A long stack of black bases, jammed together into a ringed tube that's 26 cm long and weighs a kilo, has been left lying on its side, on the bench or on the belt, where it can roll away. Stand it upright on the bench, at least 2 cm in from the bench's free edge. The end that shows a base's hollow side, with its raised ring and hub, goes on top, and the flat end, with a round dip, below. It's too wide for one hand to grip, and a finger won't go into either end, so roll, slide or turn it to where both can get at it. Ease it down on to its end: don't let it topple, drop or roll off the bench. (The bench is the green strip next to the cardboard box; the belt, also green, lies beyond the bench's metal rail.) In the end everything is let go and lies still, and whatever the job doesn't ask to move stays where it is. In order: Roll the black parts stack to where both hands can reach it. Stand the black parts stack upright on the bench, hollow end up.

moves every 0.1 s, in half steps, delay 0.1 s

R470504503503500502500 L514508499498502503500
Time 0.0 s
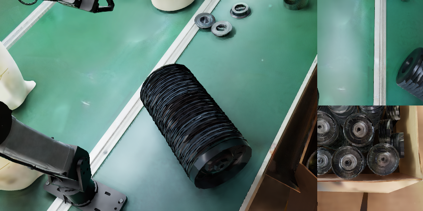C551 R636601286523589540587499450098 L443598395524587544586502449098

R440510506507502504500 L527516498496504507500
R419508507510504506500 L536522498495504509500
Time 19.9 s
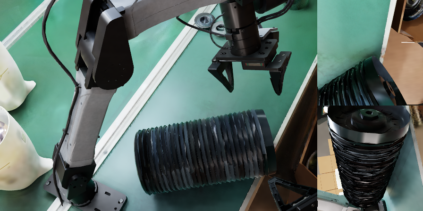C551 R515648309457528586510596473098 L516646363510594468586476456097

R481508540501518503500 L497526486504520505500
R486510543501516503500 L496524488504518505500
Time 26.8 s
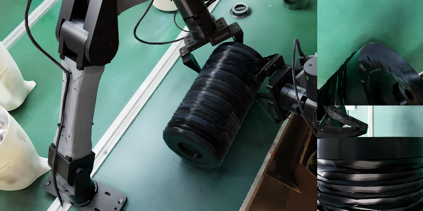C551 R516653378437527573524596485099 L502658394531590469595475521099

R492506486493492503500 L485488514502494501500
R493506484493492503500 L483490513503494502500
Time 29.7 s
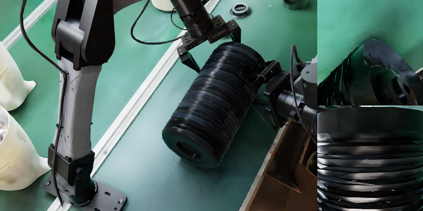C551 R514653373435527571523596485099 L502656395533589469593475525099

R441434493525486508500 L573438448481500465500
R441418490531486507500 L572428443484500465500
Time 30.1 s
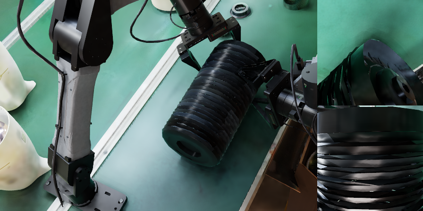C551 R514652374436525572524596487099 L502654395534590472593472524099

R435394468540482499500 L560414424485506463500
R434388458544482493500 L558406416484508460500
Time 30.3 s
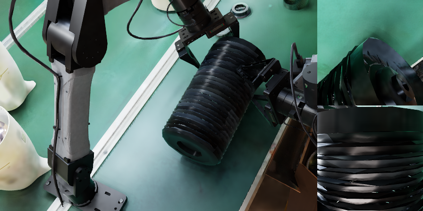C551 R513650374436523573525597492099 L501651395536590475592470523099

R434380454547482491500 L556398410487510460500
R436370450552482487500 L555388407491514457500
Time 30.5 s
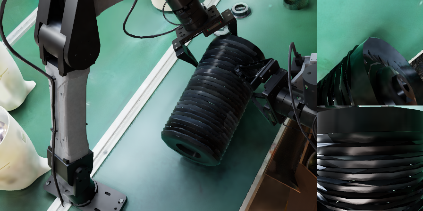C551 R512647372435520574528596498099 L500647394538590477592467523099

R442364453556484484500 L555382407494516455500
R445362455557484483500 L556380410497518451500
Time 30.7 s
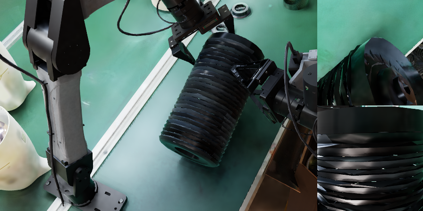C551 R511643370435518574533594507099 L499642392540590480591464520099

R448364458560486482500 L553380411495520450500
R447370457558486481500 L549388406492522451500
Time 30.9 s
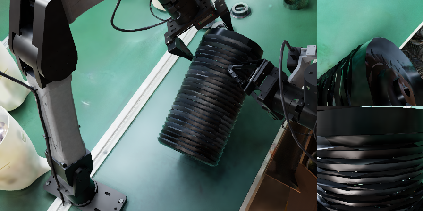C551 R510638368434515574539590517099 L498636390544589485589458517099

R448376455556486480500 L545394401488526453500
R445386448556486477500 L538404394486528454500
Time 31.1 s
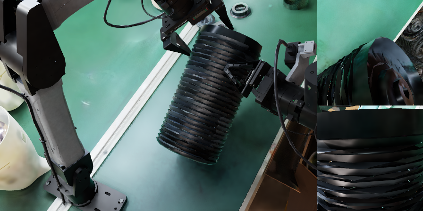C551 R509634366433512573545586526099 L497630388548587489588453513099

R443394443554486476500 L532408388484530453500
R438408433550486474500 L520418377482532456500
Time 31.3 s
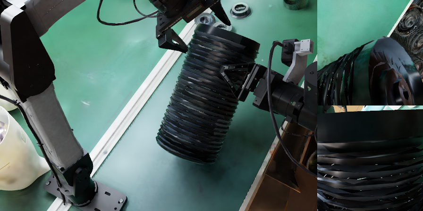C551 R507631364432511573550579535099 L496625385551585491586449509099

R436420427549486473500 L514422371482534456500
R437430423547486472500 L509428368482536456500
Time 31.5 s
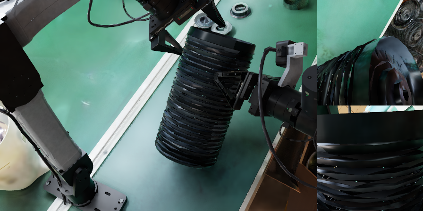C551 R504628360431510572555572542099 L493621381555583491584445505099

R437440423545488471500 L503432367482538456500
R448450443535490481500 L516446388480534463500
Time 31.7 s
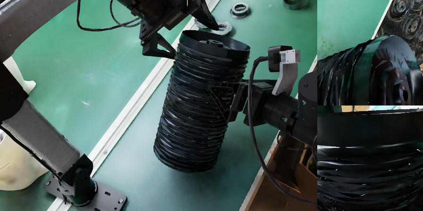C551 R502626355430510571560563549099 L490618375559581490581441501099

R450470444529490478500 L513456389480534467500
R448490439527490474500 L506462385480536467500
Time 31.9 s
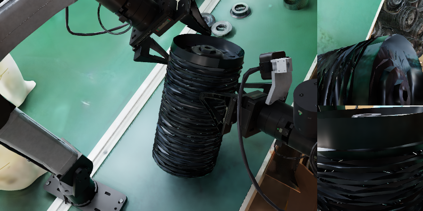C551 R499625351430510571562556554099 L487615371561579490579439497099

R453492446523492477500 L512466395479534469500
R454498444524494475500 L506468392481534470500
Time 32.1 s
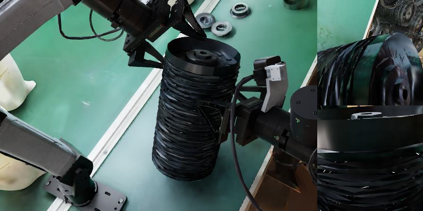C551 R497624347429510570565549558099 L485614366563577489577436492099

R453504442525494473500 L501470389486536468500
R450504435532494470500 L493472379490540466500
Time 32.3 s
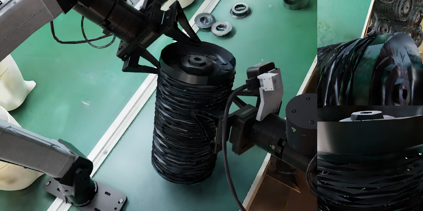C551 R495624343429511570567542561099 L482613362565575489574434488099

R452504436533496468500 L492472381493540465500
R457504444533498473500 L497476391493540468500
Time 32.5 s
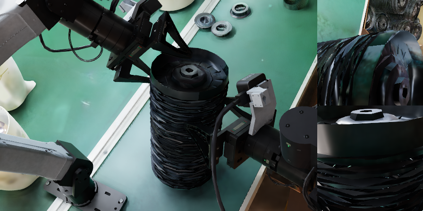C551 R492624338429511570569532565099 L479612355567573489571432481099

R463502450530500476500 L501476398495540469500
R466500459528500480500 L503478409494538471500
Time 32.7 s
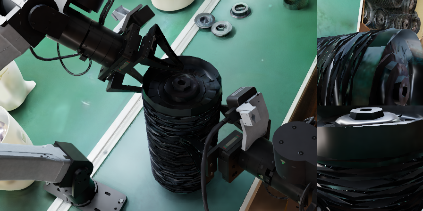C551 R489625334430511570571522567099 L475612350569571489567430475099

R469496463526500480500 L506478415493536473500
R472494469524500484500 L510478425492534474500
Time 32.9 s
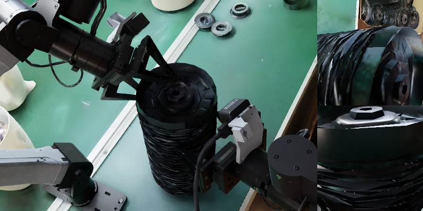C551 R487626331430510571571515569099 L473612346571569488564430469099

R476492474522500487500 L514476429491532476500
R481490482518500490500 L518474439488530477500
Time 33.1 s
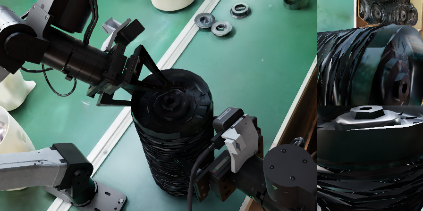C551 R486626328430510571572509569099 L471612342572568489561429465099

R483488485517500491500 L519474444487530478500
R483494485512498491500 L513486454484522488500
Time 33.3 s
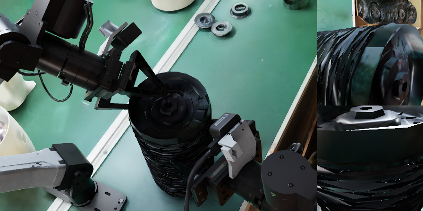C551 R485626327431510572572506569099 L470612341573567489560429462099

R482500483510496492500 L506500462483516497500
R486488485509496496500 L504504474487512502500
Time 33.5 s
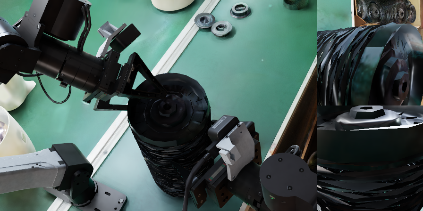C551 R485626327431510572572504569099 L470612340574567489559429461099

R489478487512498500500 L502510485491508504500
R499480490509500501500 L501512498493506508500
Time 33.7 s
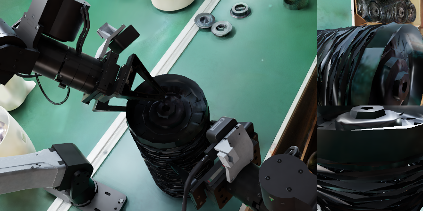C551 R485626326431509572572502569099 L469612340573567489559429461099

R509490493 L497516512495502509500
R516502484 L491506515494504506500
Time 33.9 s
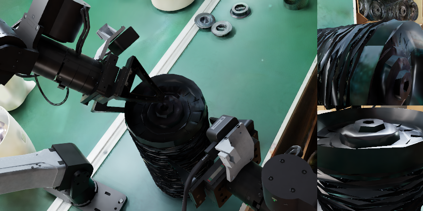C551 R485623326431506572572501569099 L468613340572569489560431461099

R523512477 L490492517495506501500
R531512467 L505458526496510495500
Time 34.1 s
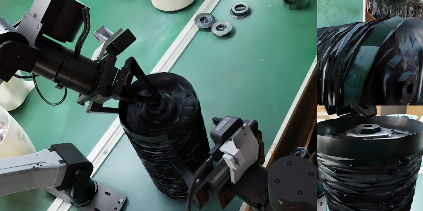C551 R487622324431506572572501569099 L466615341569572489565433464099

R535508461 L518434541500510493500
R530508465 L524434545502512492500
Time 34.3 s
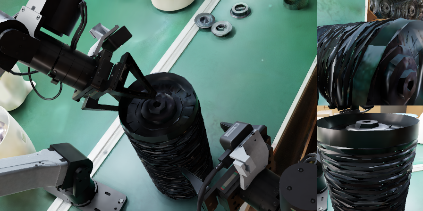C551 R490623322431506572572501569099 L465613343568572488565432465099

R524508468 L526442541505508491500
R518512469 L526448534506506490500
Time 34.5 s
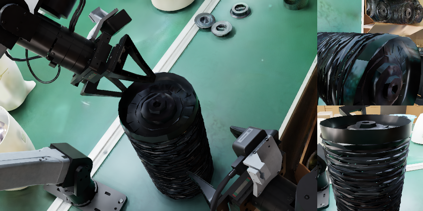C551 R493622319431505572572501569099 L466608347569572488564432464099

R515514472 L525452529505504491500
R512512477 L521462524501502494500
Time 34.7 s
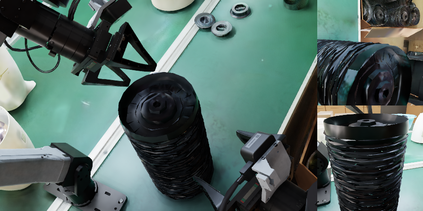C551 R495622316430505572572501570099 L467604349570571489563432462099

R510512480 L519470523
R508514484 L515474521498500496500
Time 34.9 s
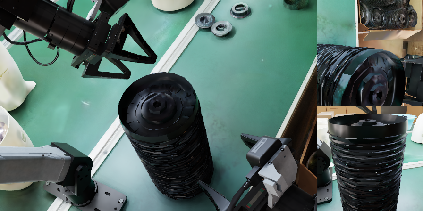C551 R497622315430505571571501570099 L468602351571570490562432461099

R505512487 L516476519500500496500
R504512489 L518476517
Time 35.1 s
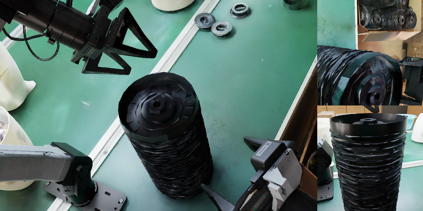C551 R498622313430505571571501570099 L468600352571570490562432462099

R504512489 L518478517
R505514487 L516478519499500495500
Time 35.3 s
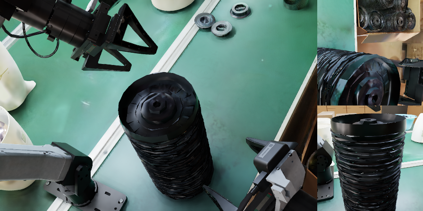C551 R498622313430505571571501570099 L469599353571569491562432461099

R503514490 L514484515
R501514494 L512488512
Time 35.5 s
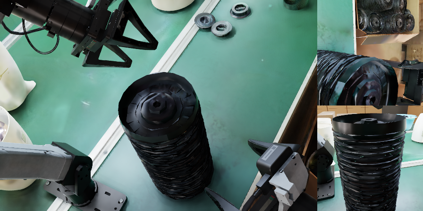C551 R499622312430505571571501570099 L469598354572569492562431461099

R499512497 L512490507
R498514499 L512490507
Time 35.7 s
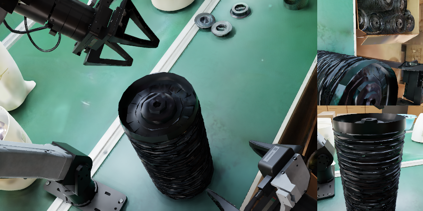C551 R499622312430505571571501570099 L470598355572569491562431462099

R497512498 L512490507
R497514498 L512490507
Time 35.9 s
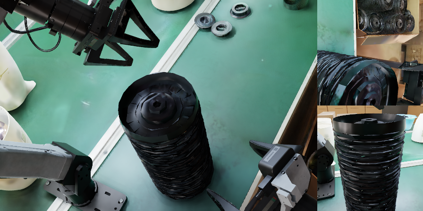C551 R499621311430505571571501570099 L470598355572569491562431462099

R498514499 L509494505
R499514502 L505496503
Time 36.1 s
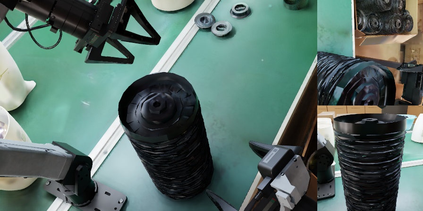C551 R499621311430505571571500570099 L471597355572569490561431462099

R499512502 L503496502
R497512501
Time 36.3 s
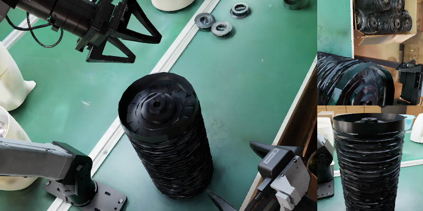C551 R499622311430505572572500570099 L471597355572568490561430462099

R497512501
R497510501
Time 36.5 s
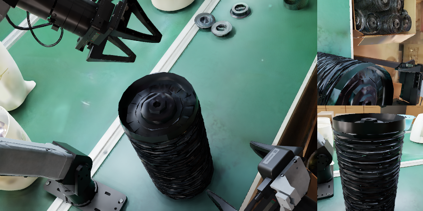C551 R499622311431505572572500570099 L471597355572568490561430462099

R497510501
R499508502
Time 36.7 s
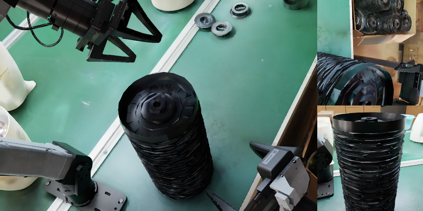C551 R499622311431505572572500570099 L471597355572568490561430462099

R500506500
hold
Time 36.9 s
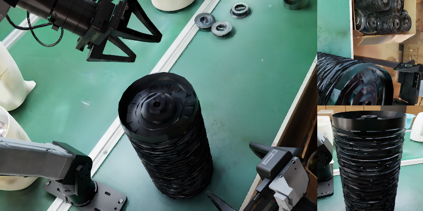C551 R499623311431506572572500570099 L471597355572568490561430462099

hold
hold
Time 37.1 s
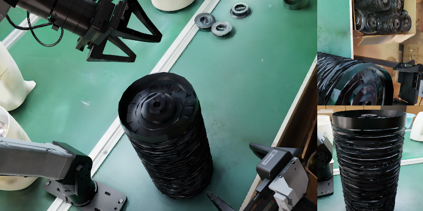C551 R499623311431506572572500570099 L471597355572568490561430462099

hold
hold
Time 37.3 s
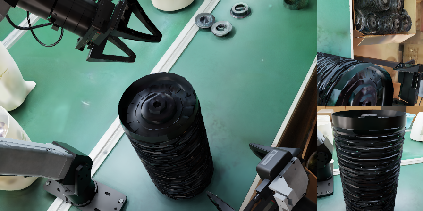C551 R499623311431506572572500570099 L471597356572568490561430462099

hold
hold
